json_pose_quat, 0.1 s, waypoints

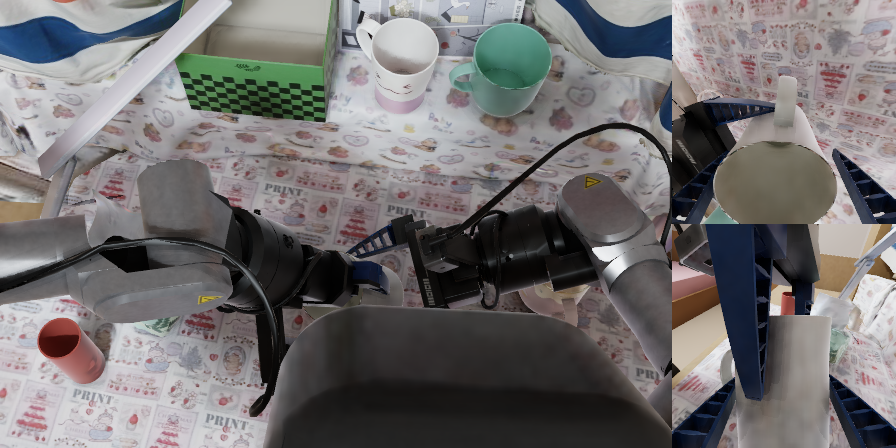R 363 10 140, -22 93 -28, 96 26 11, 78. L 361 24 164, 17 -49 -85, 15 87 -47, 100. Camera 24 14 1040, 43 2 -90, 5 -100 0
{"right": {"position": [0.363, 0.010, 0.140], "rotation": [0.446, -0.459, -0.657, -0.399], "gripper": 0.078}, "left": {"position": [0.361, 0.024, 0.164], "rotation": [0.100, 0.051, 0.962, -0.250], "gripper": 0.100}}

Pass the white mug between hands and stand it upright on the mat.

{"right": {"position": [0.362, 0.011, 0.140], "rotation": [0.446, -0.458, -0.658, -0.398], "gripper": 0.037}, "left": {"position": [0.361, 0.008, 0.143], "rotation": [0.100, 0.061, 0.962, -0.245], "gripper": 0.101}}
